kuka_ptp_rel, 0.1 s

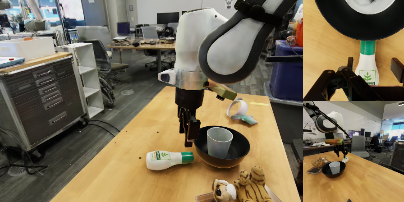R joints -1 17 0 -131 2 152 -33, 543 -4 95, 4 2 -100, -51 86 0, 60. Camera 425 440 433, 41 -81 -42, -90 -43 -5

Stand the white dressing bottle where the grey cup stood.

PTP_REL {A1 -0.10, A2 1.44, A3 0.14, A4 0.06, A5 0.06, A6 1.29, A7 -0.98}
GRIP(59.7)
